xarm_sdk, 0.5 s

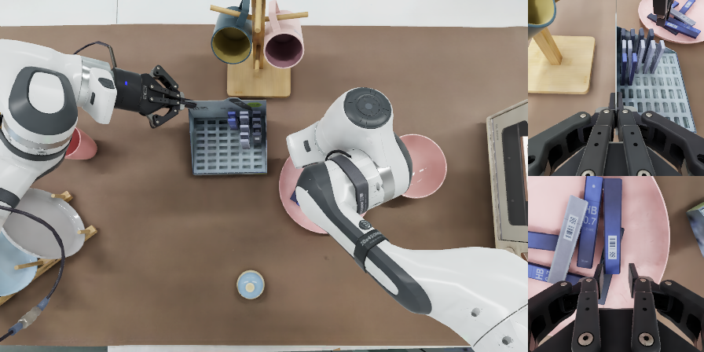R 564 -118 35, -10 9 -99, 48 88 3, 31. L 683 157 130, 1 -77 -63, -100 -1 0, 3. Camera 439 -1 854, 12 0 -99, -1 -100 0
right.set_servo_cartesian([564.2, -117.7, 34.7, 178.1, -7.5, 151.4])
right.set_gripper_position(303)
left.set_servo_cartesian([682.7, 157.1, 130.1, -179.9, -50.6, -89.4])
left.set_gripper_position(31)

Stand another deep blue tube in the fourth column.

right.set_servo_cartesian([562.6, -122.0, 27.9, 178.3, -7.1, 150.5])
right.set_gripper_position(297)
left.set_servo_cartesian([681.9, 160.1, 126.3, -180.8, -50.0, -89.1])
left.set_gripper_position(1)
